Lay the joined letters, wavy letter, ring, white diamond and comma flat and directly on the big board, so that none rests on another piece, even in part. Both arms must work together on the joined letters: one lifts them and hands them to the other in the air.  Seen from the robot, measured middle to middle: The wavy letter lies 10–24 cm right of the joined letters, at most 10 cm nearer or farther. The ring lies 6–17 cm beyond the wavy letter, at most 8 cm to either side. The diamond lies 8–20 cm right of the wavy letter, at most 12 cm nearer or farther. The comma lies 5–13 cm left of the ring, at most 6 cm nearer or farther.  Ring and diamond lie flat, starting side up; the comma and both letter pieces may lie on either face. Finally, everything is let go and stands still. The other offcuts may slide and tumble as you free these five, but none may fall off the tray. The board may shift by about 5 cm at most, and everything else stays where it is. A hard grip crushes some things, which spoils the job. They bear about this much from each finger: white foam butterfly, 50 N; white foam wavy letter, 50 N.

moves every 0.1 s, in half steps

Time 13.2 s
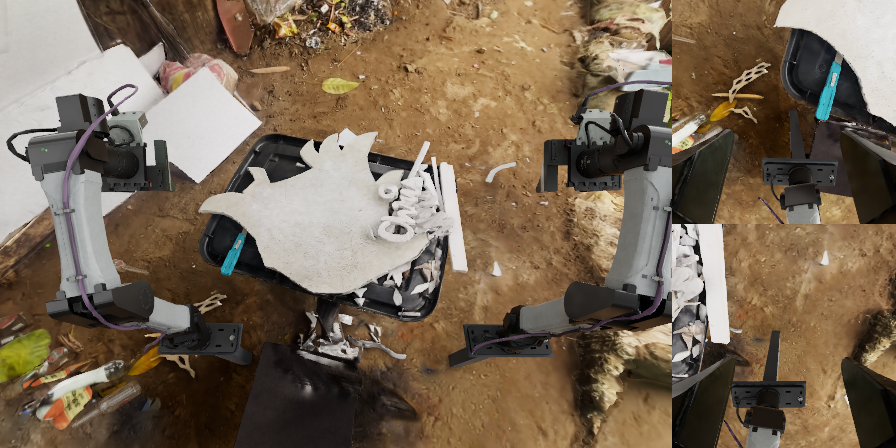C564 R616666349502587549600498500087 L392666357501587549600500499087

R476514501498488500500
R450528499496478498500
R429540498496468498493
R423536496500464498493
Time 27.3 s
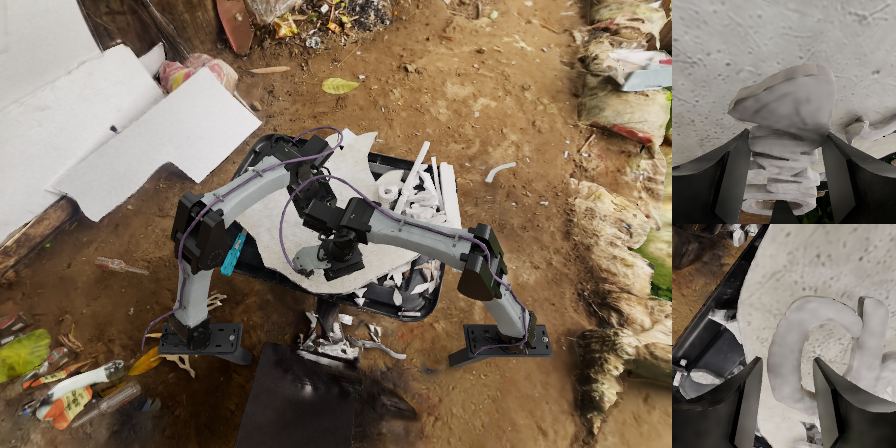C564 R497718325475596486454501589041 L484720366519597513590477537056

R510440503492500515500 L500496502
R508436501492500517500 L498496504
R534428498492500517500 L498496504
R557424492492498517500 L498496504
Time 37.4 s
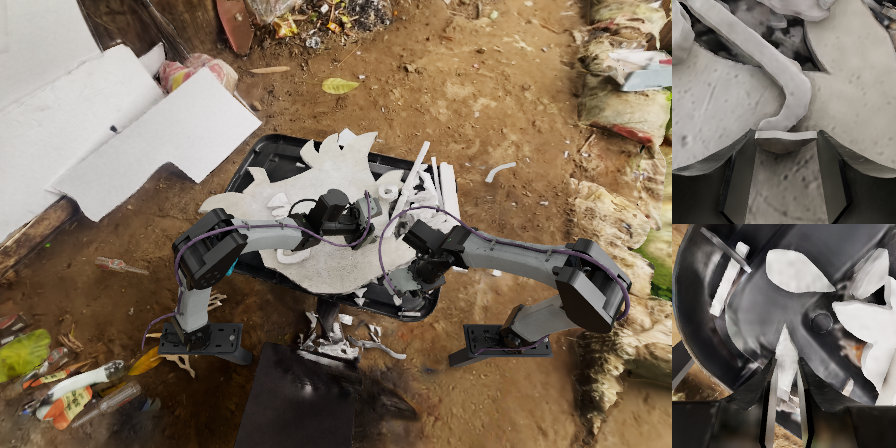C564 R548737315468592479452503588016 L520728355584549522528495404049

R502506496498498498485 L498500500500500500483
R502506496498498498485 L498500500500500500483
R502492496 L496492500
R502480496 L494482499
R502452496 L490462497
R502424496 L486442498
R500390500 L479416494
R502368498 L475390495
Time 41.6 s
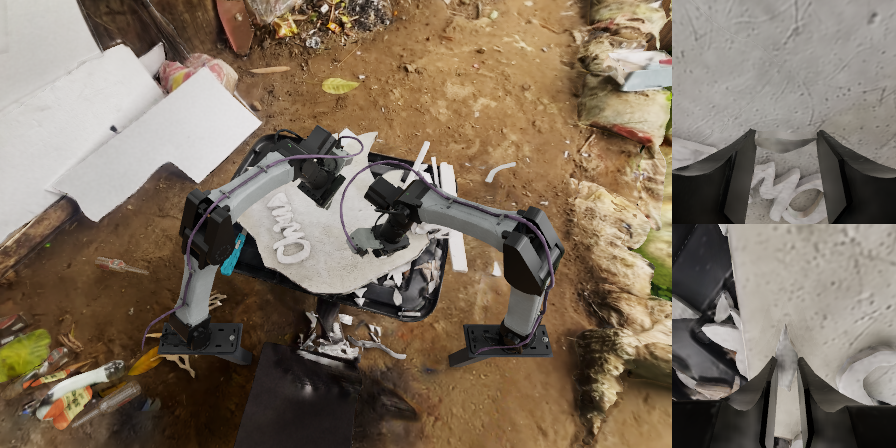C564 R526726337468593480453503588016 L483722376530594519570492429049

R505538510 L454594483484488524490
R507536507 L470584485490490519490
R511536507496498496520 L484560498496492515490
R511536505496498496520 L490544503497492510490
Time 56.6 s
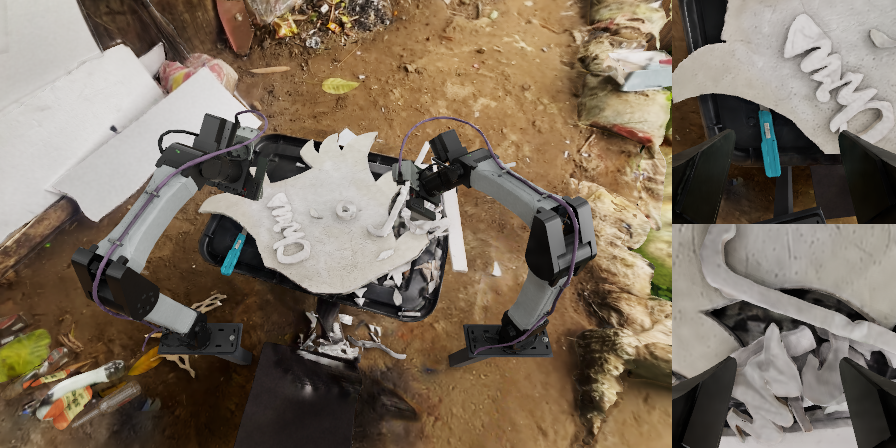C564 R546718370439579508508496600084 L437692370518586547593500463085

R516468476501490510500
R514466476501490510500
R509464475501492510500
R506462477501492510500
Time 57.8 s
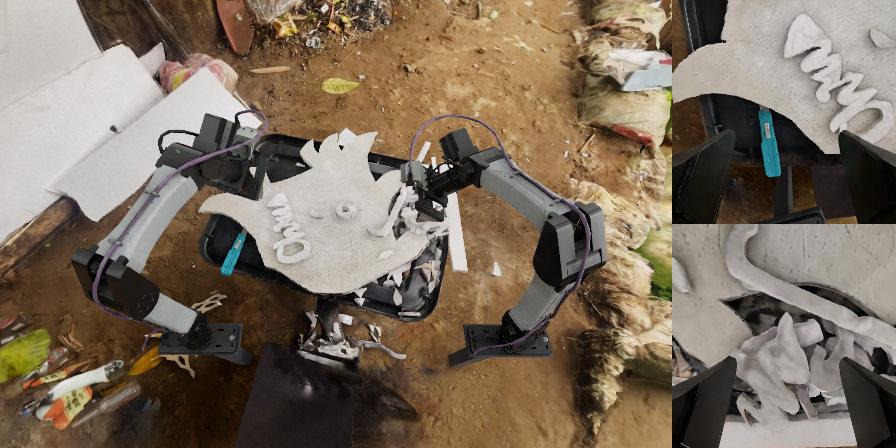C564 R548714367435576505504496600084 L437692370518586547593500463085

R498502504
R498502504
R498502504
R498502504
R498502504
R498502504
R498502504
R498502504
R489526505494500503465
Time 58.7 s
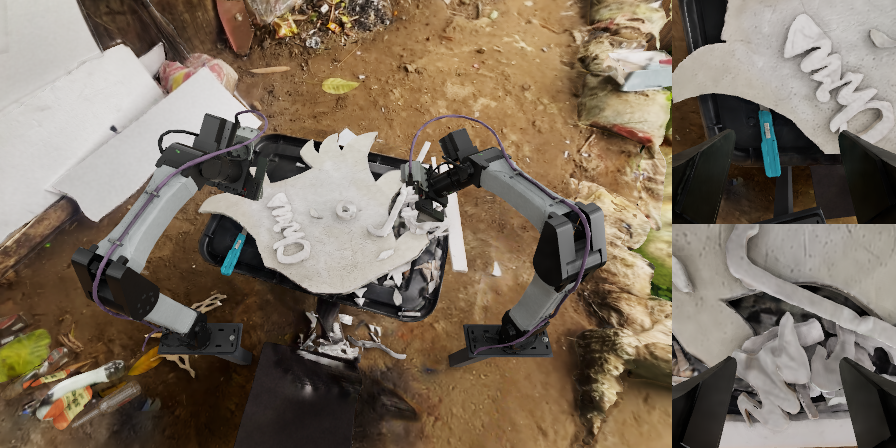C564 R548714367435576505504496600084 L437692370518586547593500463085

R478552502488498503465
R468574501488498503475
R460584502492500505495
R466558500496500504500
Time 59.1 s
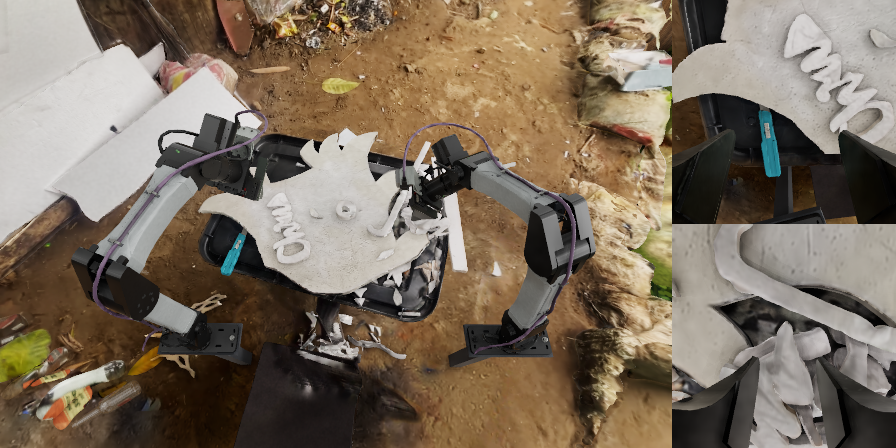C564 R546723367436576501503501600046 L437692370518586547593500463085

R474536497
R482516502
R488512499
R489514495
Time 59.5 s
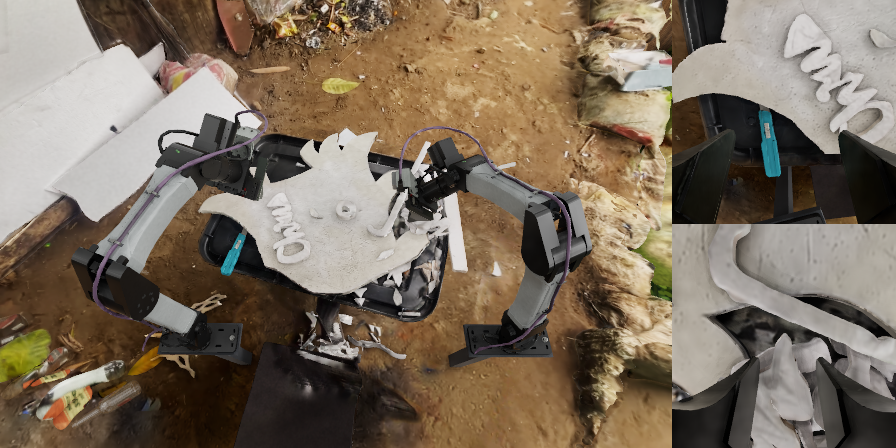C564 R544725368435576502503500600046 L437692370518586547593500463085

R491514493
R493514493
R495514492
R498508496498500500485
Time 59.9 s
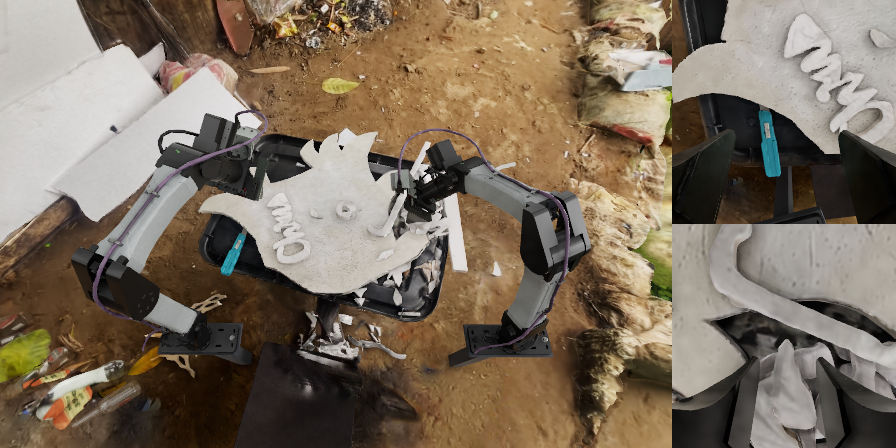C564 R543726367434575501503502600043 L437692370518586547593500463085

R500504496498500500485
R500500498500500500491
hold
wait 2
R500498500500500500490
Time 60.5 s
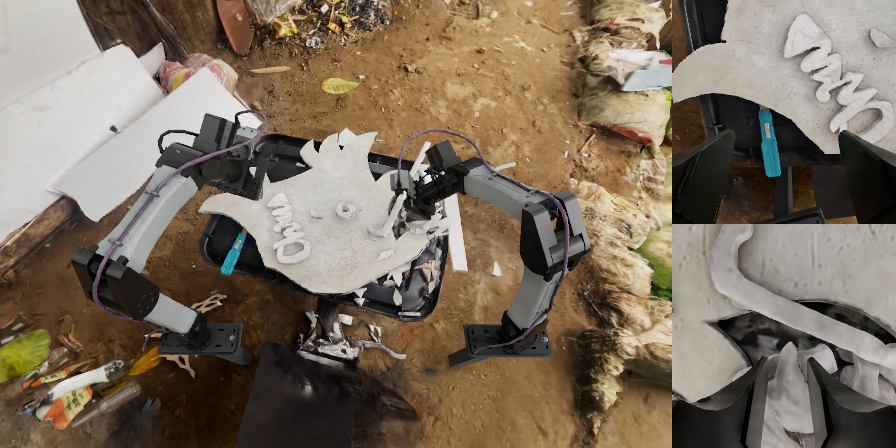C564 R543727367434575501503502600030 L437692370518586547593500463085

R500498500500500500490
R500498500500500500493
hold
hold
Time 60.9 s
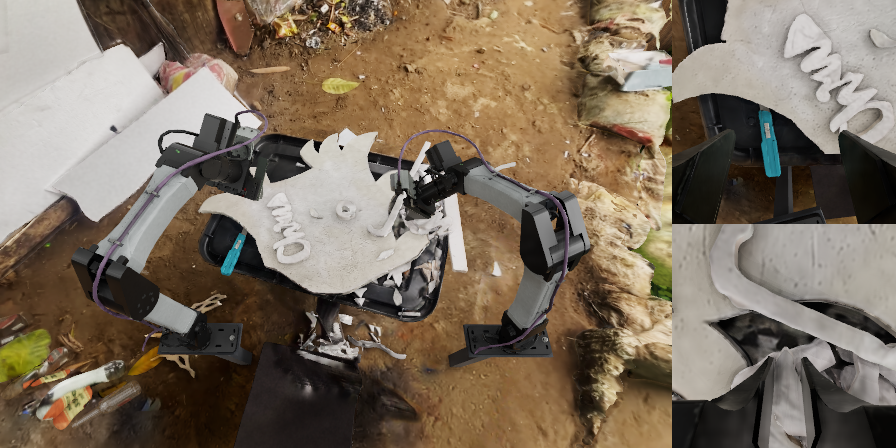C564 R543727367434575501503502600022 L437692370518586547593500463085

hold
R500498500500500500486
R500498500500500500486
R500498500500500500489
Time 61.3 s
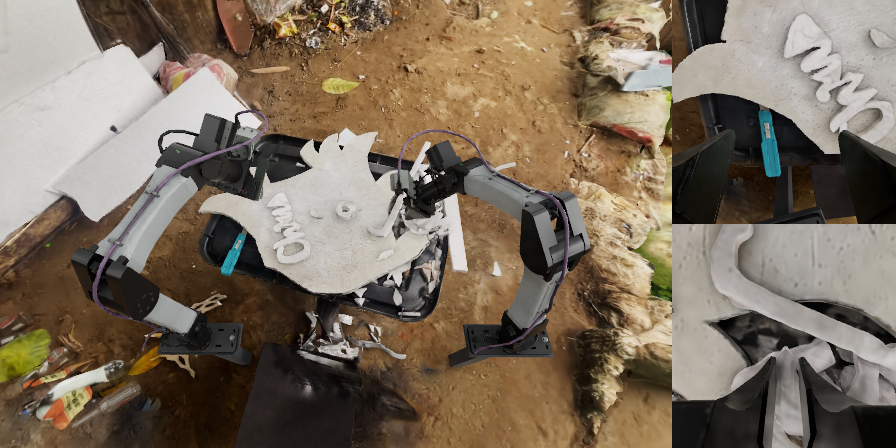C564 R543727367434575501503502600017 L437692370518586547593500463085

R500500500500500500491
R500498500500500500491
R500500500500500500491
R500488500
R500476500
R500452500
R500426502
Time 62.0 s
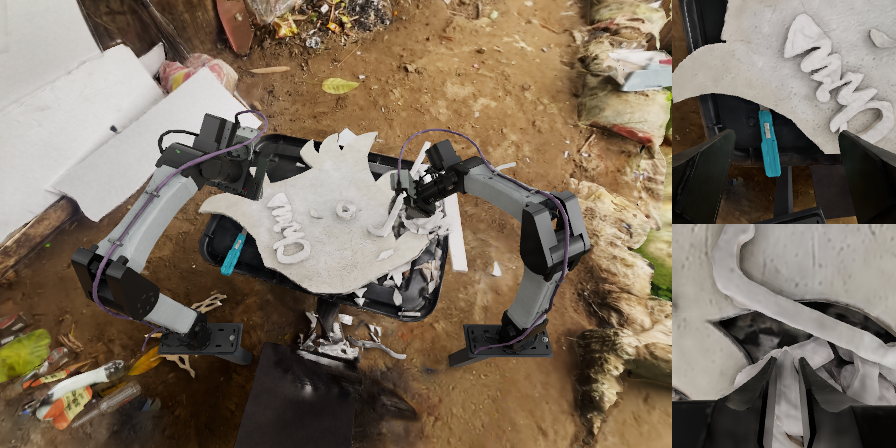C564 R543725367434575500503503600017 L437692370518586547593500463085

R498398502
R502382498
R505406491
R506434485
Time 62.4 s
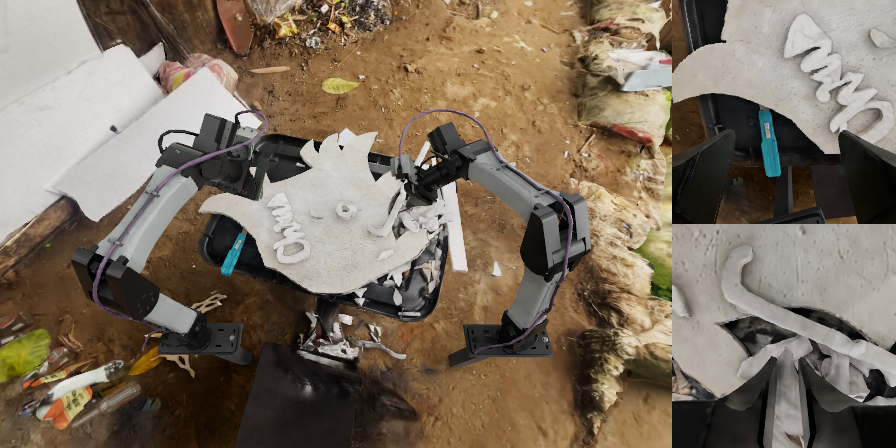C564 R542713370434575501503501600017 L437692370518586547593500463085

R508462481
R506472485
R505470491
R504468496
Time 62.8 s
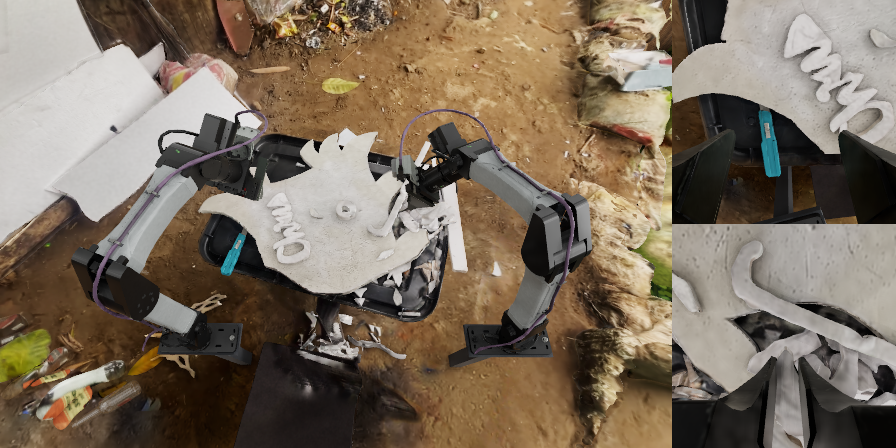C564 R543713368435576499503504600017 L437692370518586547593500463085

R502470498
R500474500506500503490
R500486502
hold
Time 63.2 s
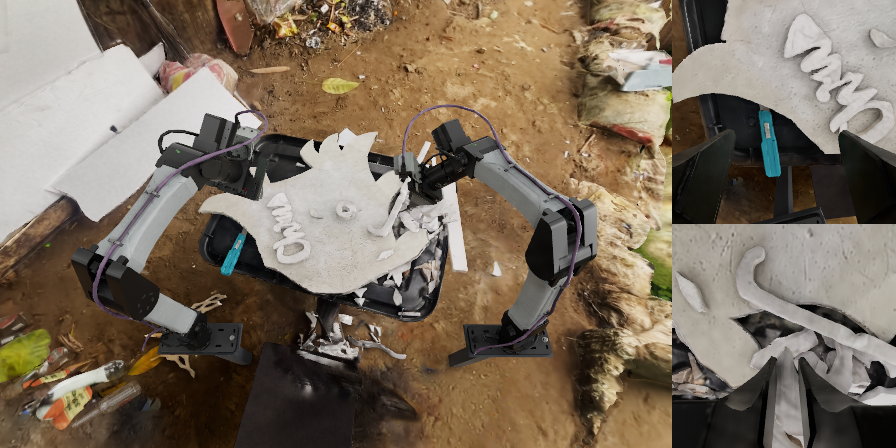C564 R543709367434575501503501600017 L437692370518586547593500463085

R500504502
R500506502
R500506502
R500504502
R500506502
R500506502
R500504502
R502506500
R502506500
R475510497498506496490
R449516493497514494490
R427520492497520492490
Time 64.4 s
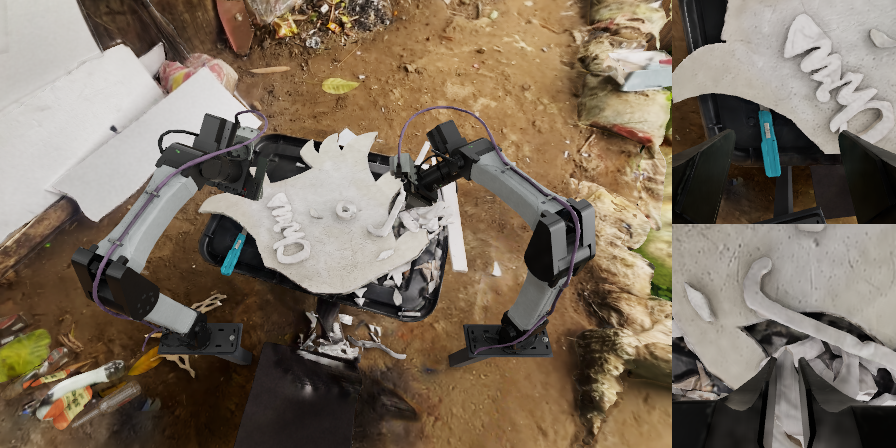C564 R538708365433575500505503600017 L437692370518586547593500463085

R421526498499526488490
R426532508500530486490
R431538515500534486490
R428540520502536484490
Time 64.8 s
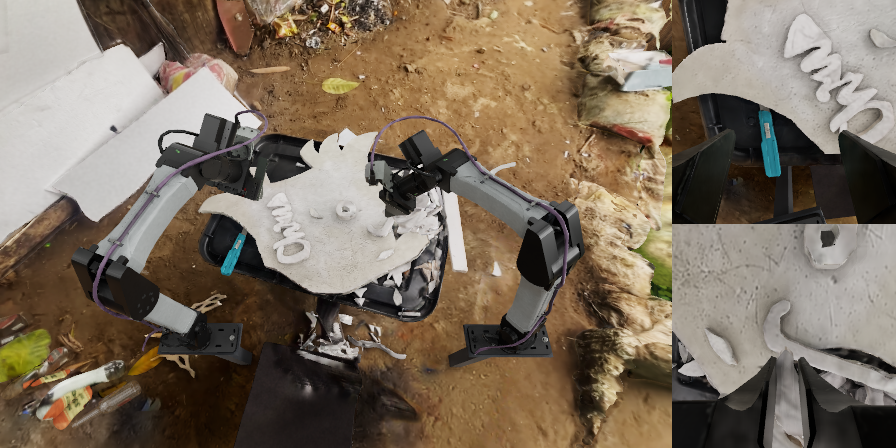C564 R525711361437578503513506599017 L437692370518586547593500463085

R424534524504536485490
R421524529507536487490
R421520529509536489490
R421522529509538489490
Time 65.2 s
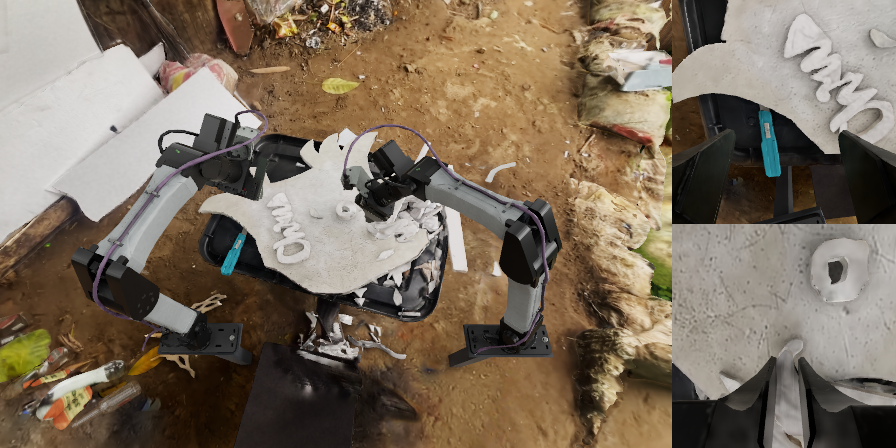C564 R513714359442581508524507597017 L437692370518586547593500463085

R420524527509538489490
R420526525507538489490
R422528523507536487490
R426528520507536487490
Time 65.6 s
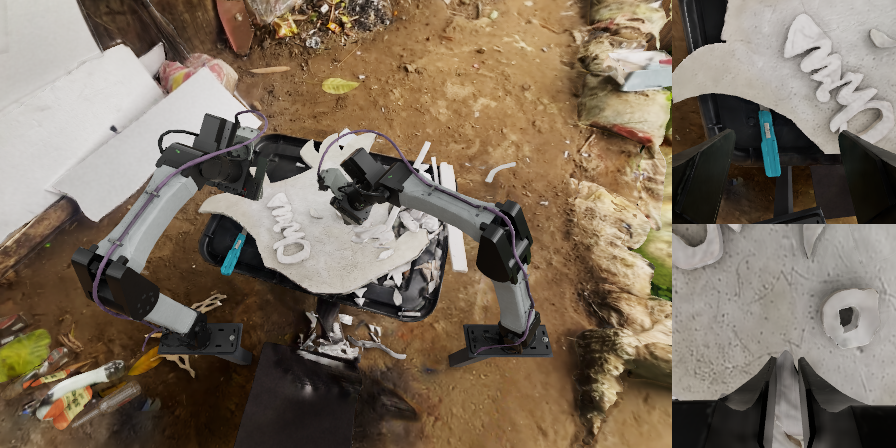C564 R498716359446583515535506593017 L437692370518586547593500463085

R431532515504536485490
R439544509504536481490
R445554508502536482490
R469578509502528482490
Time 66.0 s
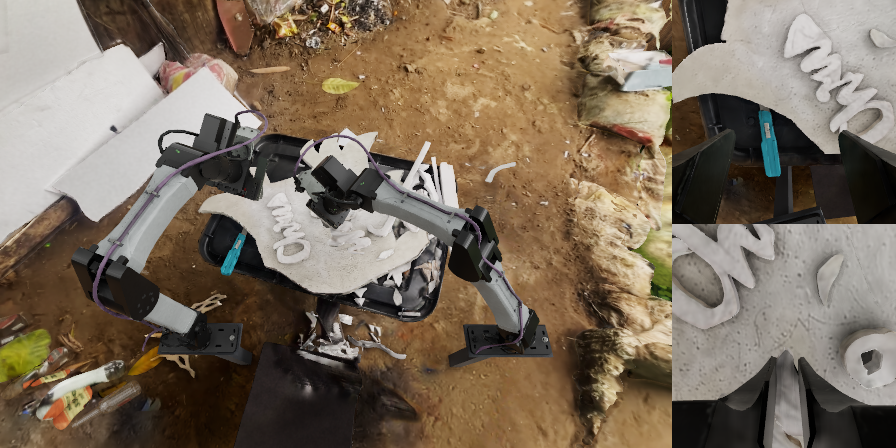C564 R485719358450584521545505589017 L437692370518586547593500463085

R489594511502522484490
R506588515504516485490
R508576519507514491490
R502558522509510493490
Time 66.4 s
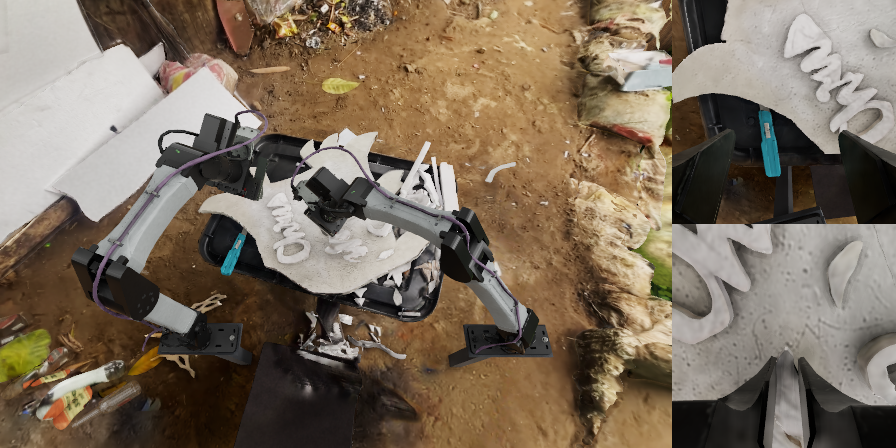C564 R485727357455587520549505587017 L437692370518586547593500463085

R498542522510510495490
R493526525512508499490
R495526525512508497490
R496526523512508497520
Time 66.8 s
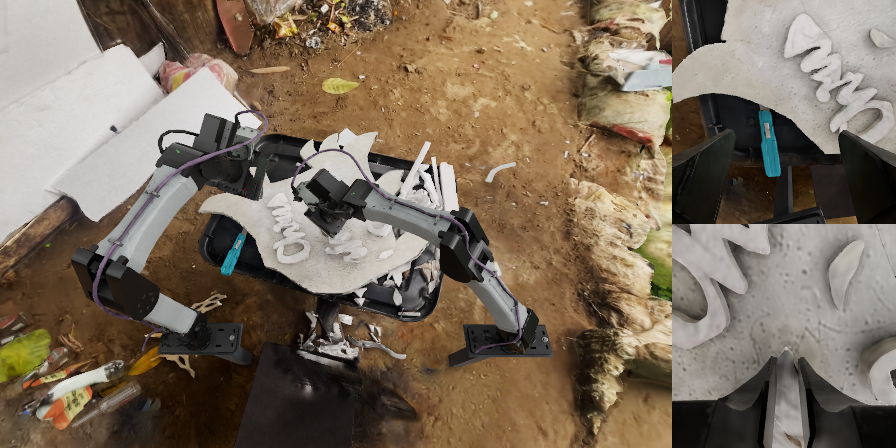C564 R485729358455587521550505586019 L437692370518586547593500463085

R498526522510508495520
R507498511508506495515
R518468500506504495500
R527434489
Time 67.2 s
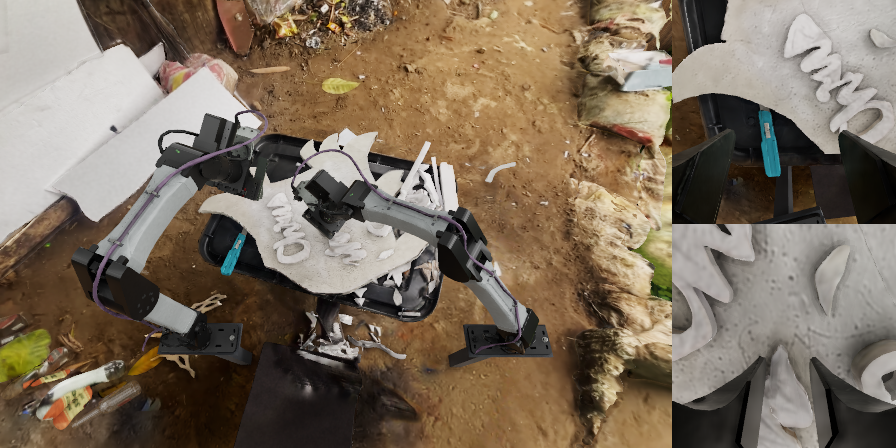C564 R485730360457587525552502585036 L437692370518586547593500463085

R536408482
R552388474502502500510
R563372471502502502510
R575376470504502502517
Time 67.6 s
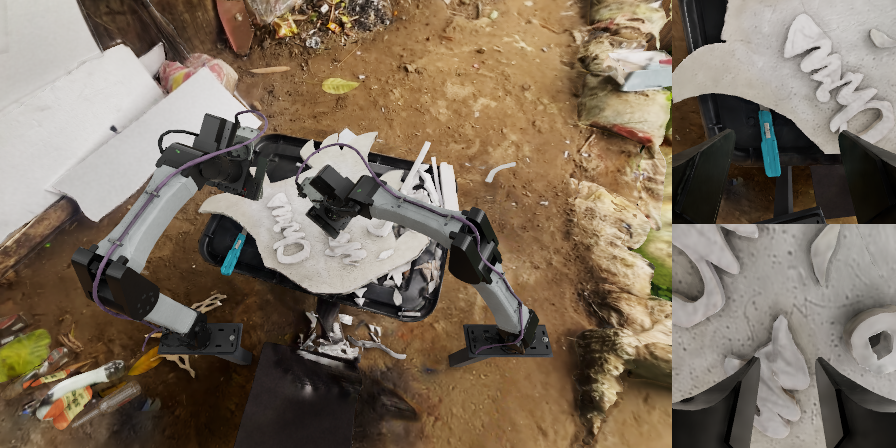C564 R490720357457587525553501585047 L437692370518586547593500463085

R581390471502500502511
R587406468502500498517
R590412472500500498511
R592414476500500498517
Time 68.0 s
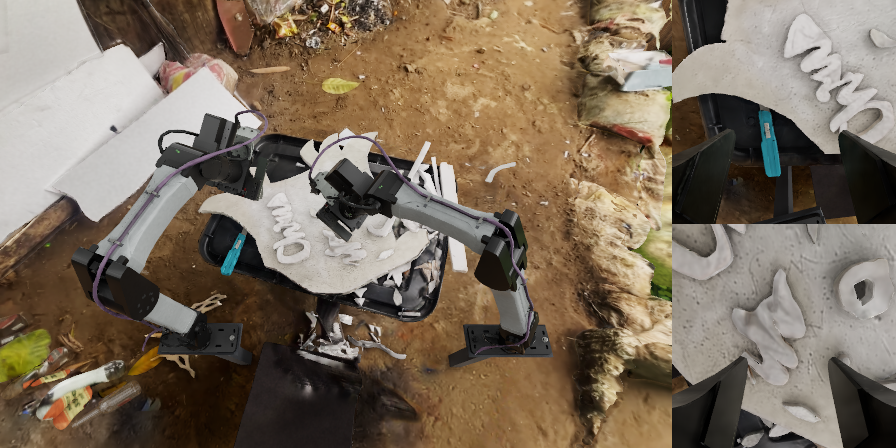C564 R499709352457587526553501585068 L437692370518586547593500463085

R594412476502498500511
R594410472502498500517
R593410468500496500511
R570430474500496500507
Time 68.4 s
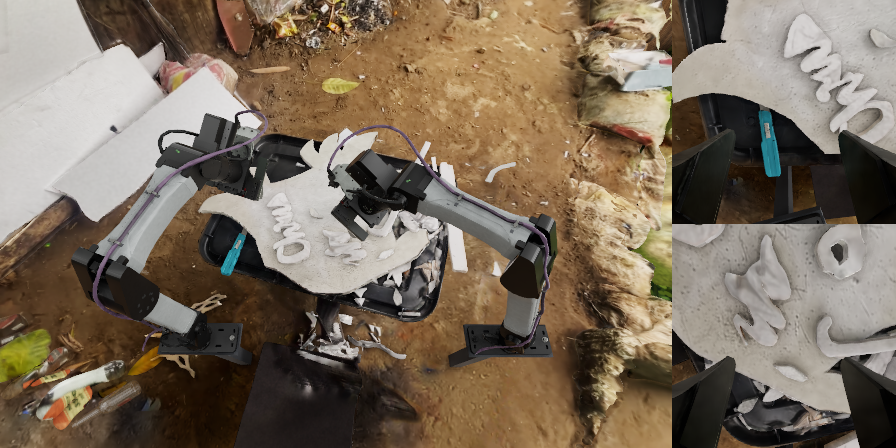C564 R509700350457586528555500584087 L437692370518586547593500463085

R552456480
R536476484498494496500
R531484485496494496500
R527480487
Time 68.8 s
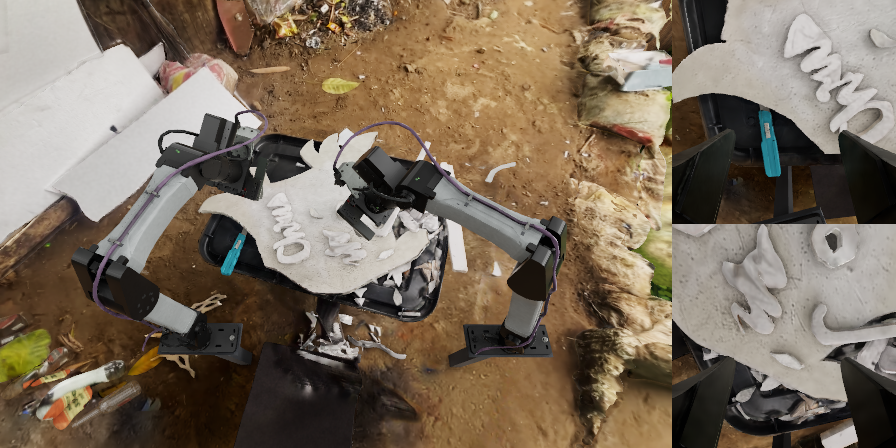C564 R512697349458587528554499584087 L437692370518586547593500463085

R523480489
R519478490
R513478491
R505484493
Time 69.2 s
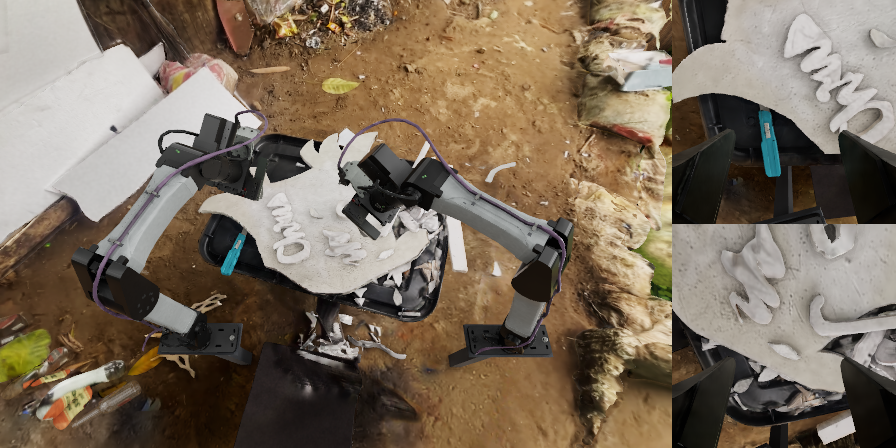C564 R515695348458587526553500585087 L437692370518586547593500463085

R502494496
hold
R498504502
R498504502
